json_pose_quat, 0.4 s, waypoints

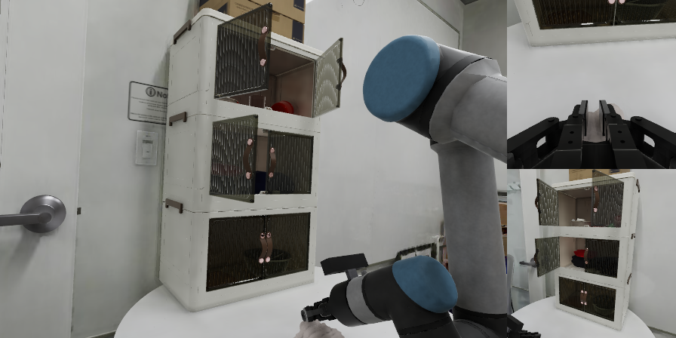R 583 91 91, 84 -9 -53, -11 -99 0, 14. Camera 147 562 389, 82 -57 0, -57 -82 5
{"arm": {"position": [0.583, 0.091, 0.091], "rotation": [0.027, 0.875, -0.047, 0.482], "gripper": 0.014}}

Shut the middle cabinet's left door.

{"arm": {"position": [0.568, 0.091, 0.112], "rotation": [0.026, 0.873, -0.047, 0.484], "gripper": 0.081}}
